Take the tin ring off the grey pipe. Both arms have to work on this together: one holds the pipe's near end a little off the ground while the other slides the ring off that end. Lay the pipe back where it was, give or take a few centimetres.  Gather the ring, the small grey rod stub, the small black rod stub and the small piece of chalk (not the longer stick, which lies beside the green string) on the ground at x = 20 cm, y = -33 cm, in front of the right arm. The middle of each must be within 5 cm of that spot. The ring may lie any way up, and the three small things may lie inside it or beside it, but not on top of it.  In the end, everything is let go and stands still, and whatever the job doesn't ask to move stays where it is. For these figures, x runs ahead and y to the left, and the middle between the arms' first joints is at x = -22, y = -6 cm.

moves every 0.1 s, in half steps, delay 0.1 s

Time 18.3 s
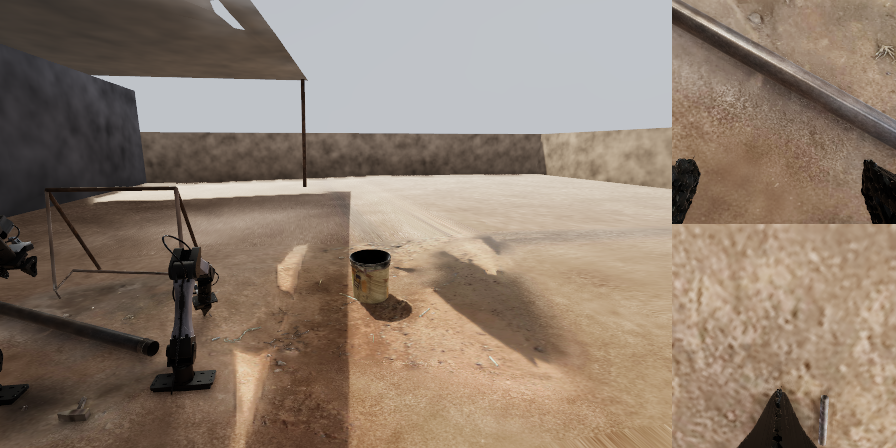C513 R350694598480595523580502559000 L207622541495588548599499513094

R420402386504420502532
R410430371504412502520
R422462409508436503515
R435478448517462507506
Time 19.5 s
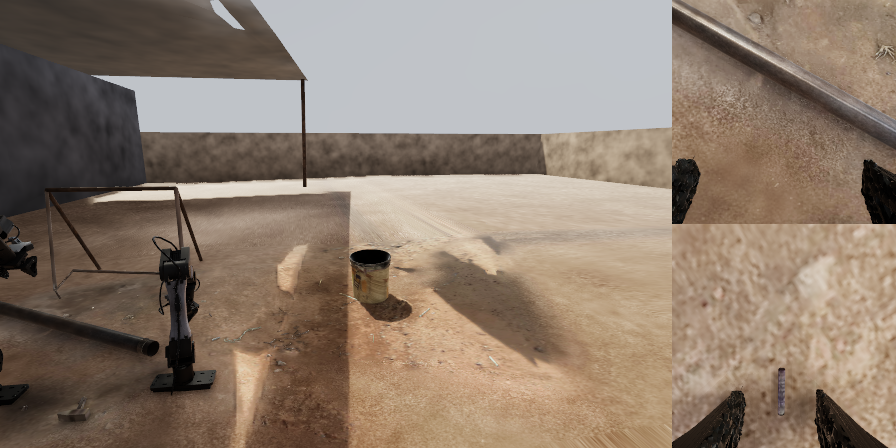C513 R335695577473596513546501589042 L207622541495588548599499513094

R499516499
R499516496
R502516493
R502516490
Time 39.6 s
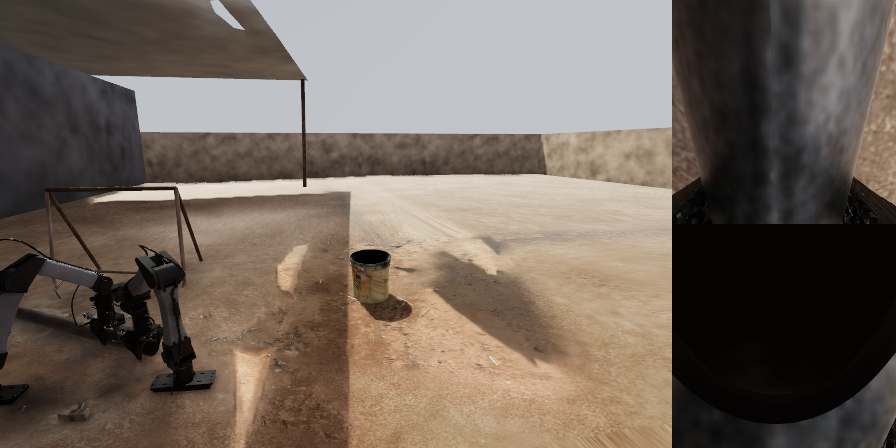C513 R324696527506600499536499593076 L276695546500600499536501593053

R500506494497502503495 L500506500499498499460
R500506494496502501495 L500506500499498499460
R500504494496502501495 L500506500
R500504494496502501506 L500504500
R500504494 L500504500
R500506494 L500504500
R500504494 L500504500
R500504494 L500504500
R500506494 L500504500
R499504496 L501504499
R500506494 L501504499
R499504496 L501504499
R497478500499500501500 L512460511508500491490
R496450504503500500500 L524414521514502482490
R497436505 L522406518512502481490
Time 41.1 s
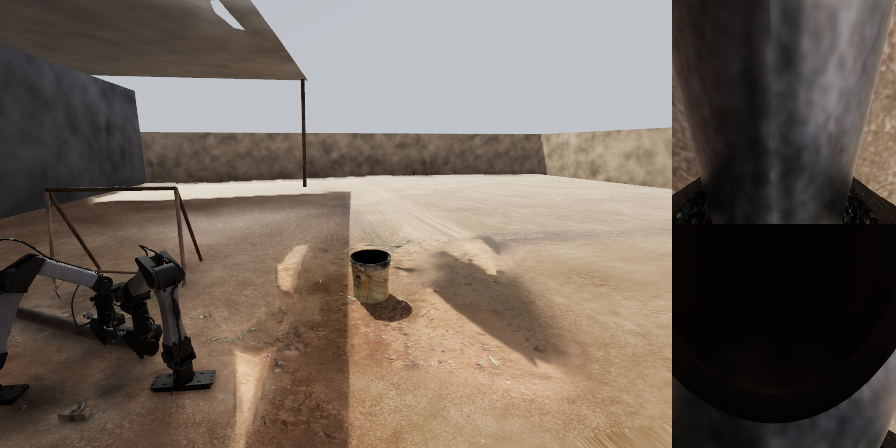C513 R324696527506600499536498593060 L276695546500600499536501593053

R500422506 L522396515512502481490
R502424506506502500500 L520396517514502482490
R500426506507502502500 L520396517515502481490
R520442496506500500500 L520404517515502481490
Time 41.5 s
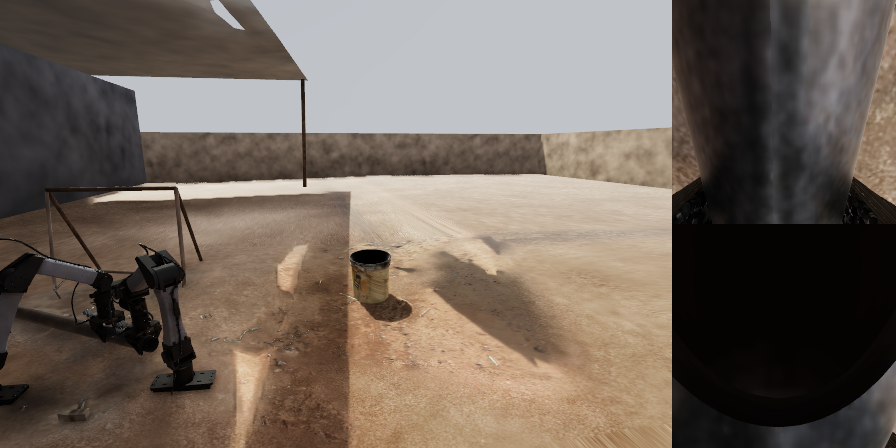C513 R324692528508600498536499593060 L276692547501600497536502593053

R543460488504498499500 L520412517517502483490
R556468482 L520420517517502483490
R565472477 L520426517516502485490
R562474480 L522428518518500484490
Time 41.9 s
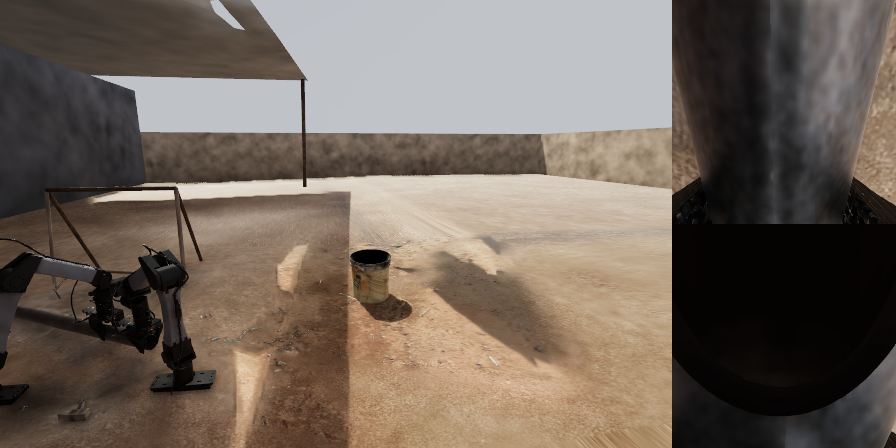C513 R327689526507600499536498593060 L276690546502600497536503593053

R561474481 L522430518518500484490
R561476481 L522432518516500485490
R561476481502496496500 L520434520516500485490
R558478481 L520434520516502485490
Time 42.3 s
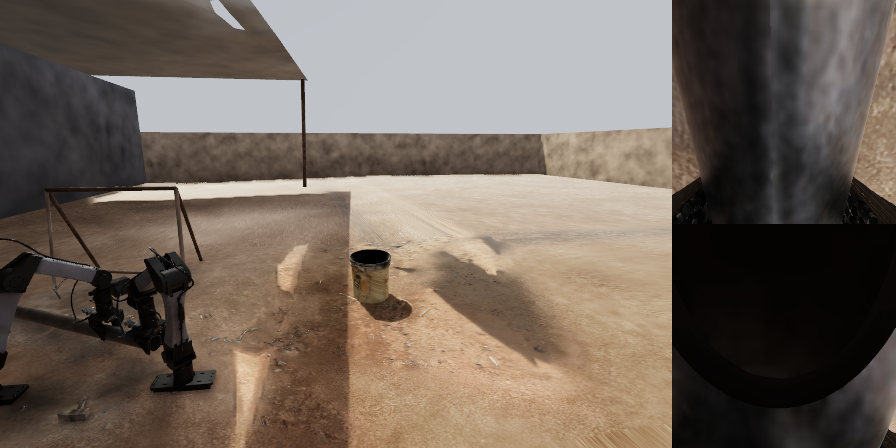C513 R335689523507600499536499593060 L276690546502600496536503593053

R559478479 L520436520516502485490
R567478491 L517458517515500490490
R575476503 L515478514513500494490
R569466557501502499500 L512490513512500495490
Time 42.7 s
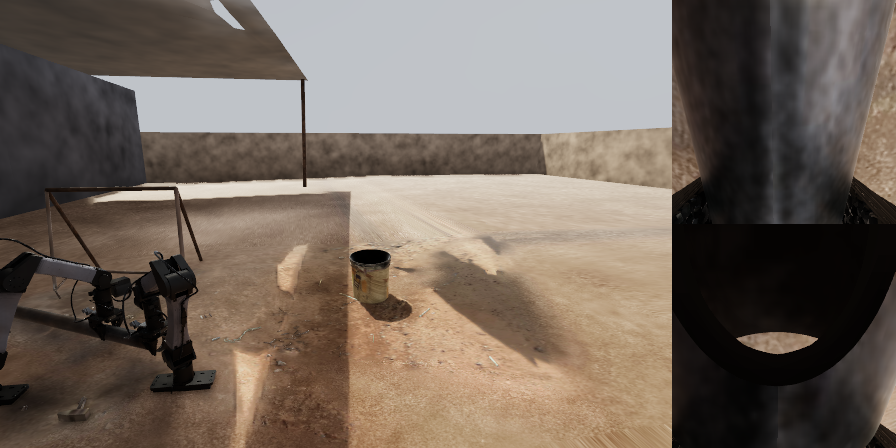C513 R341688521507600499536499593060 L276690546502600496536503593053

R558456601503504500500 L512502513510500496490
R538454643506520510500 L510506515509498498490
R517458667512532519500 L510506518509498498490
R512470671513550521500 L510504518510498496490
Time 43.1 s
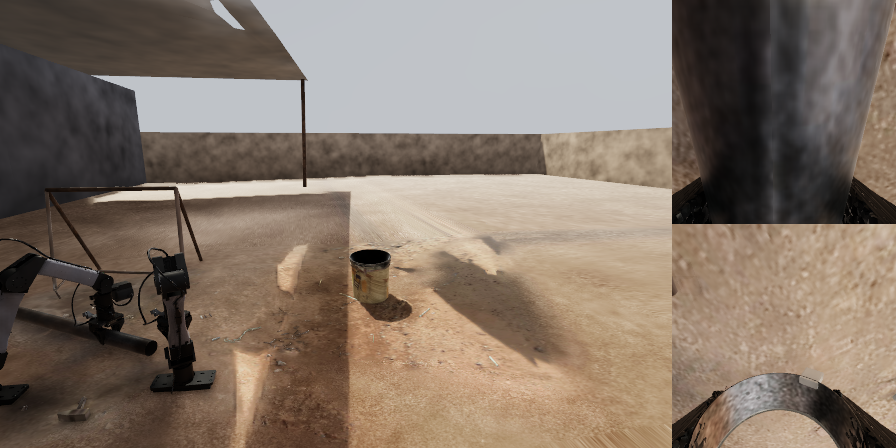C513 R352685537505600498549499587060 L275694545499600495537505593053

R505476672511564522500 L508512515509498498490
R504478667509568522500 L505516512507498499490
R507478662506572522500 L504518510
R508482648503566519500 L504514507
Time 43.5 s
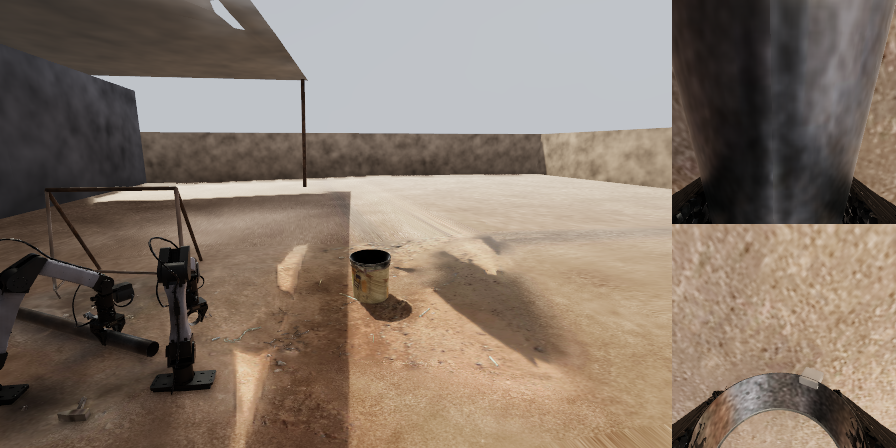C513 R356684564499600499574501567060 L276695546499600497536503593053

R509486634500562516500 L504514507
R505500608505538514500 L504514507
R503512588511516512500 L504514507
R502528538505506509500 L504514507
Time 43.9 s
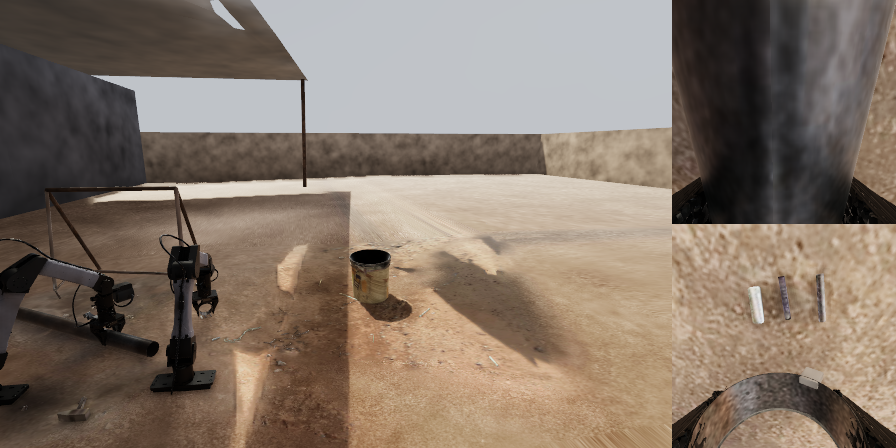C513 R358686585495600503588503547060 L276695546499600497536503593053

R498536515502502506500 L504514507
R495528507502502506500 L504514507
R497526503 L502514506
R498520507503500503500 L502514506
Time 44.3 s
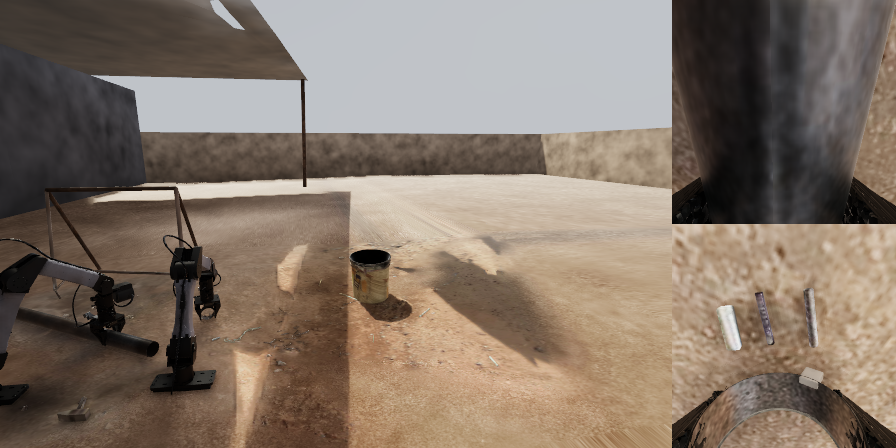C513 R359694587494600501589504544060 L276695546499600497536503593053

R499518508504498502500 L502514506
R499510511 L502514506
R499508511 L502514506
R499508511 L502514506
R499508511 L504514504
R499508511 L504514504
R499508511 L502514506
R498508510 L502514506
R498508510 L502514506
R499508511 L502514506
R498508510 L502514506
R498508510 L504514504
R499508511 L504514504
R498508510 L502514506
R499502508504500502535 L503506503501500499517
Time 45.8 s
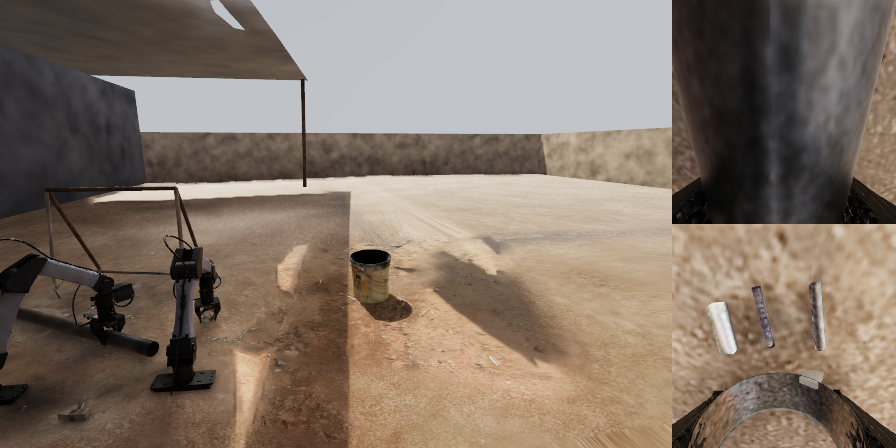C513 R359695586495600501589505544060 L276695546499600497536503593053

R500496506504500502535 L500500500500500500517
R500492503503500500521 L501496499500500500540
R501490499 L497492497499500501525
R502444496 L495456491497500503513
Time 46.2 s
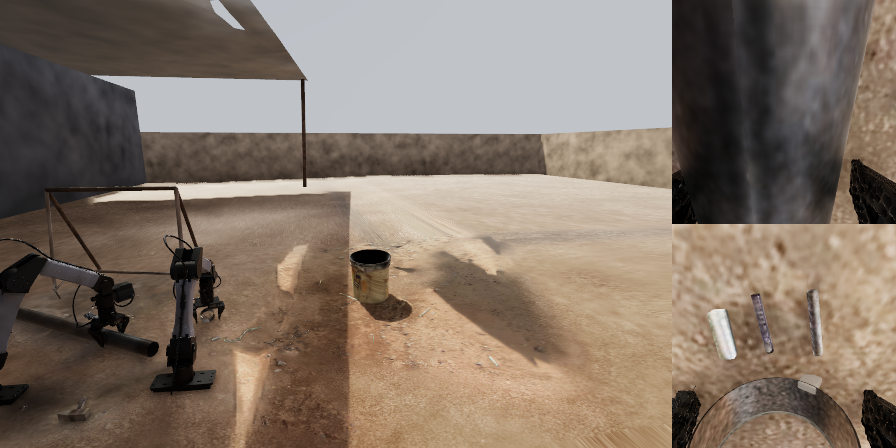C513 R359695587494600502589504545094 L276695547500600499536501593087

R502398493504500502500 L492420485
R504368489503500500500 L490384480494500502500
R507344481 L486360475493500504500
R512332465501498499500 L465356472494504502500
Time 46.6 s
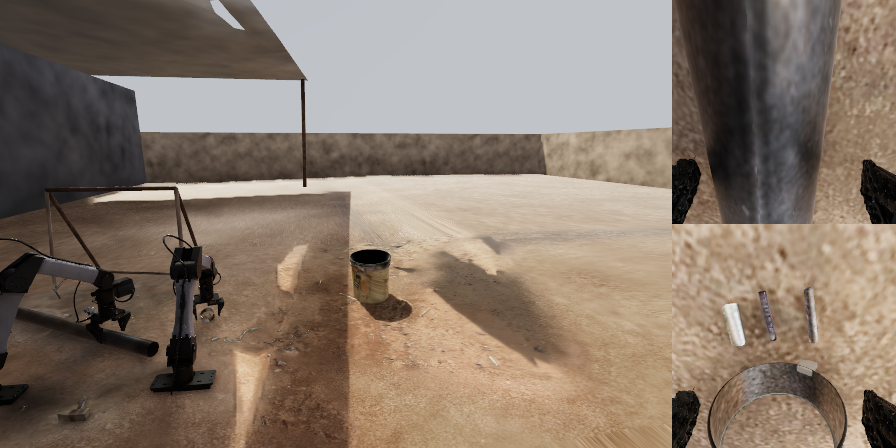C513 R359689588494600502589504545094 L277688548500600499536501593093

R519334452 L442368468494506502500
R518356454500498497500 L406400455488508505500
R519376459501498499500 L381422450487510506500
R513438472499500499500 L386434456488508505500
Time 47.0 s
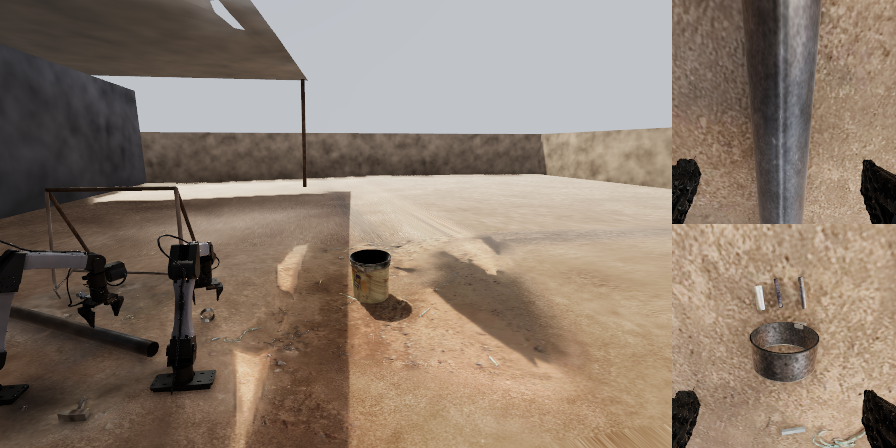C513 R359671586494600504589504545094 L270672547501600500536500593093

R508488488496502498500 L402442456491508505500
R506498489 L444460473494506502500
R506496489 L477478486497502503500
R506492492 L491486487
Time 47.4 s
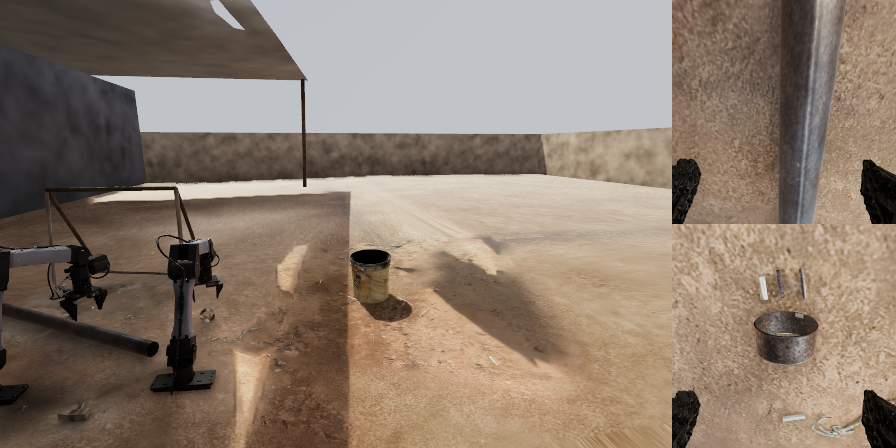C513 R360669585494600503589504545094 L257665546500600499535501594093

R504490496 L495486486
R504490496 L495488486
R504490496 L494488487
R504490496 L494486487
R504490496 L495486486
R504488496 L495488486
R504490496 L494486487
R504490496 L495488486
R504490496 L495488486
R504490496 L495486486
R504490496 L494486487
R504490496 L494488487
R504490496 L494488487
R504490496 L495486486
R503490497 L494488487
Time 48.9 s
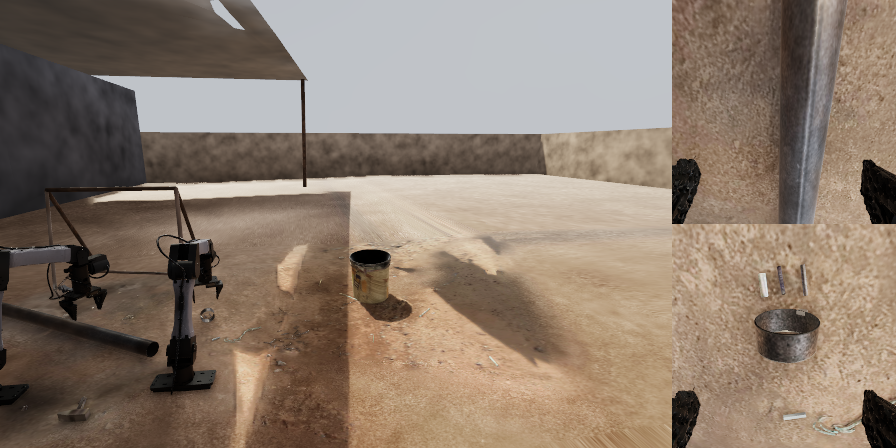C513 R360669585494600502589505545094 L257665546500600499535501594093

R501490499 L495488486
R500490500 L495486486
R500490503 L495488486
R500490503 L495488486
R500490503 L495486486
R500490503 L494488487
R499490501 L494488487
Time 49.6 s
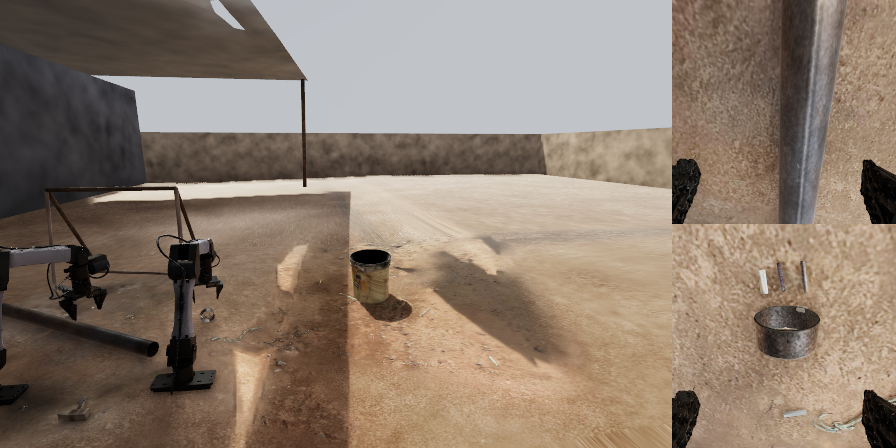C513 R360669584494600501589505545094 L257665546500600499535501594093

done
